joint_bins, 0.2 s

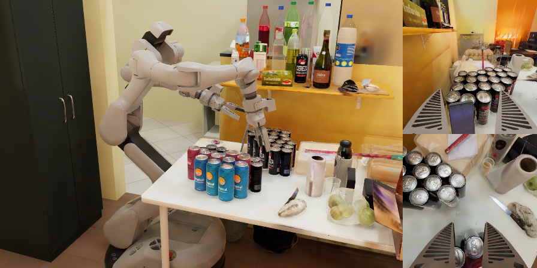R joints 38 -38 -88 -95 138 -66 -56, 544 -56 184, 26 13 -96, 62 -78 6, 66. L joints 127 -4 -9 -164 -4 18 -6, 348 268 218, 93 2 -36, 1 -100 -2, 119. Base. Camera 859 -1687 837, -33 88 -34, 94 35 0

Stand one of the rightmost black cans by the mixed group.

142 161 115 171 123 112 151 141 128 128 128 128 128 128 128 252 128 128 128
